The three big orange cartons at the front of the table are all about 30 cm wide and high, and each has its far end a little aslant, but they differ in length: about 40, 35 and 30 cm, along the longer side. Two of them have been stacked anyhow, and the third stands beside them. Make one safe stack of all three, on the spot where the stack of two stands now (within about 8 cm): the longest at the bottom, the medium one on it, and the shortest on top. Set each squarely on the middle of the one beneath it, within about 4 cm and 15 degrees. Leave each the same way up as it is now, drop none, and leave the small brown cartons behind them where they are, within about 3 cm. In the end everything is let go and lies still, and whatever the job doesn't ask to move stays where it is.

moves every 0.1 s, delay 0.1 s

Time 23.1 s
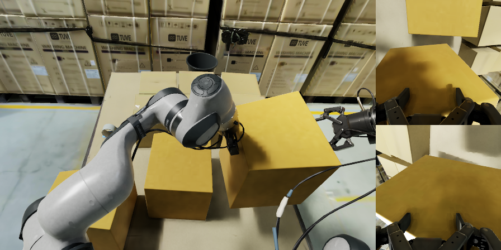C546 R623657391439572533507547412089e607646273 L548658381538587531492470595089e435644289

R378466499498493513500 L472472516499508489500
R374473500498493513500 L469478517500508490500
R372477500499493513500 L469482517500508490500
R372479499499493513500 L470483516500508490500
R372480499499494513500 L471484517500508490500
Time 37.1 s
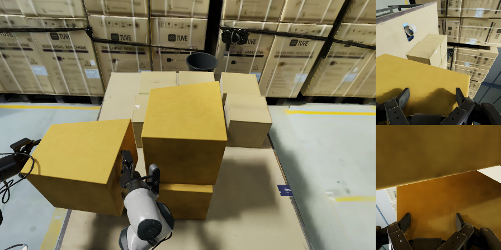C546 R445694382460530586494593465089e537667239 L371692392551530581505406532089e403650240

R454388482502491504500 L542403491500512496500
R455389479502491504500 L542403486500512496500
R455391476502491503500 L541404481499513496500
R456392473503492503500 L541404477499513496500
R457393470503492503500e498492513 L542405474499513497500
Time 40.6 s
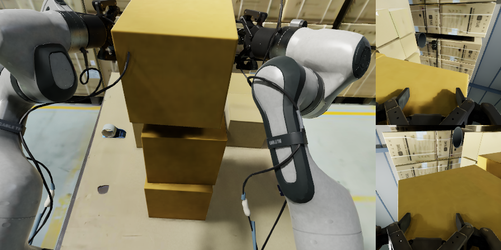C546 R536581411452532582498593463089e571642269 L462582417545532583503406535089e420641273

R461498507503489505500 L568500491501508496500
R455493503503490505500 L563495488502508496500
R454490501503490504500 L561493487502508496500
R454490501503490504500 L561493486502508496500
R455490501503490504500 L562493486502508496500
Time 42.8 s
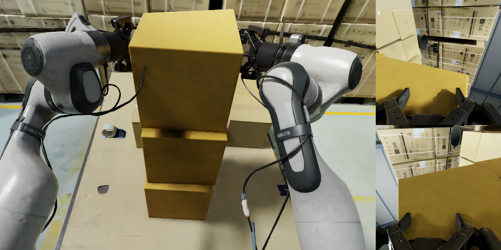C546 R542594418449531580499593463089e573642268 L468594423541532585501406535089e421641270

R467499502502493502500 L552499487501507497500
R467498502502493502500 L552499487501507497500
R467498501502493502500 L552499487501507497500
R467498501502493502500 L552499487501507497500
R467498501502493502500 L552499487501507497500
R467497501502493502500 L552499487501507497500
R467497501502493502500 L552499487501507497500
R479498501501496502500 L534499491501505498500
R490499501501498501500 L515499496500502499500
R503500501500499500500 L500500497500501500500
R516501501 L485500499
R529503496 L472500491
R540506491 L461502484
R551509481 L459504469
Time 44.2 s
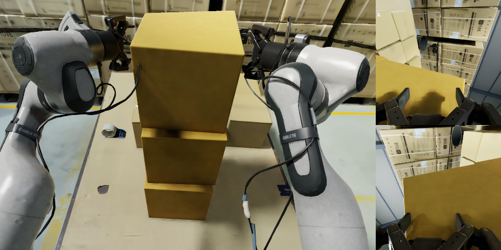C546 R545592415448529580498593464089e574643265 L462593422541532585501406534089e420641268

R556513473 L461506457
R551516466 L468508448
R545518462 L474510444
R531519475 L486512459
R520520489 L496513476
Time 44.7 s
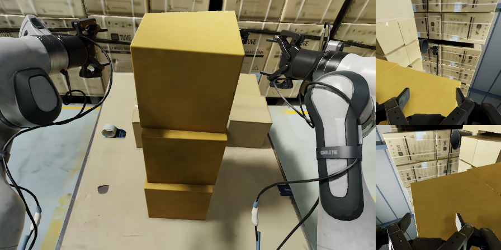C546 R561589401448529580498593464089e575645257 L446591407541531586501406534089e417643257

R512521504 L503513491
R510521512 L506511501
R510520515 L506509504
R510517515 L506505503
R510513514 L504501502
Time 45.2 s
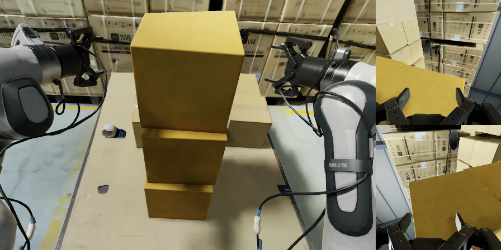C546 R562592397447530580498593464089e575646253 L445594403542533585501406535089e417644251

R508507510 L502498502
R505502506 L501497502
R502498502 L500497502
R500496500 L500497502
R499496499 L500497502
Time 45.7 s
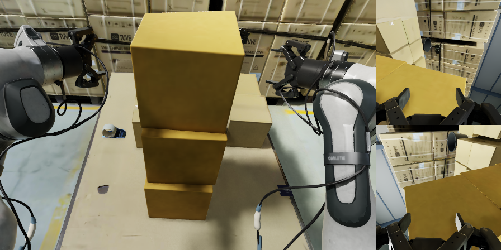C546 R565595400448532579499593463089e575645254 L446595403542533584502407536089e416644251

R499496499 L500497502
R499497499 L500497502
R499498500 L500497501
L500498501
hold
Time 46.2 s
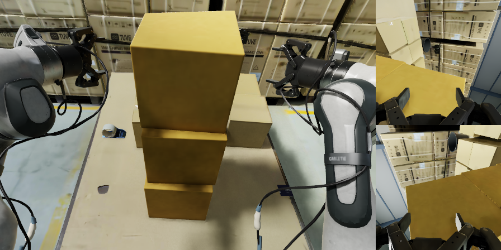C546 R565594400448531579499593463089e575645254 L446594403542532585502406535089e416644251

hold
hold
hold
hold
hold
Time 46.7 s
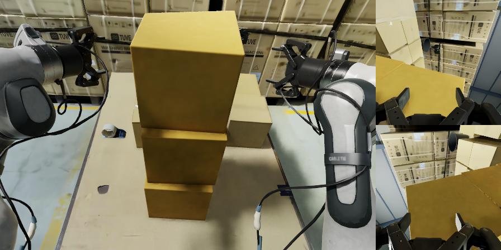C546 R565594400448531579499593463089e575645254 L446594403542532585502406535089e416644251

hold
hold
hold
hold
hold
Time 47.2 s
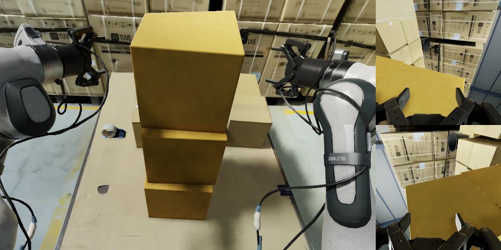C546 R564594400448531579499593463089e575645254 L446594403542532585502406535089e416644251

hold
hold
hold
hold
hold
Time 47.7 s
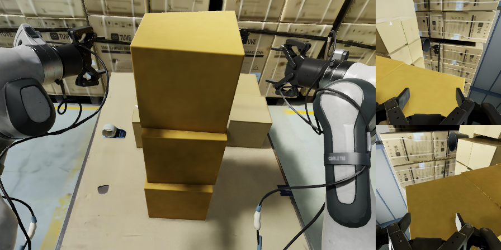C546 R564594400448531579499593463089e575645254 L446594403542532585502406535089e416644251

done
